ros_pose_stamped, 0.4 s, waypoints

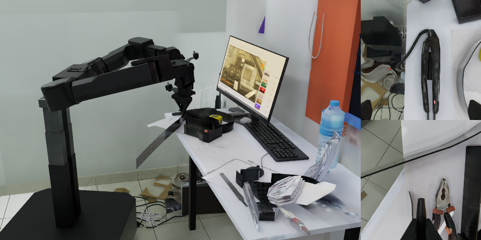R 476 82 123, -5 24 -97, 56 81 17, 8. L 484 380 202, 50 23 -84, 36 -93 -4, 84. Camera 660 -1700 725, -10 93 -34, 99 11 0
right_pose: {position: {x: 0.4757, y: 0.0816, z: 0.1229}, orientation: {x: -0.290, y: -0.949, z: -0.108, w: 0.060}}
right_gripper: {position: 0.0075}
left_pose: {position: {x: 0.4844, y: 0.3802, z: 0.2019}, orientation: {x: -0.944, y: -0.167, z: -0.276, w: 0.072}}
left_gripper: {position: 0.0843}

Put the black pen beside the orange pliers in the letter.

right_pose: {position: {x: 0.4764, y: 0.1275, z: 0.0886}, orientation: {x: -0.400, y: -0.910, z: -0.093, w: 0.057}}
right_gripper: {position: 0.0000}
left_pose: {position: {x: 0.4844, y: 0.3802, z: 0.2019}, orientation: {x: -0.944, y: -0.167, z: -0.277, w: 0.072}}
left_gripper: {position: 0.0847}
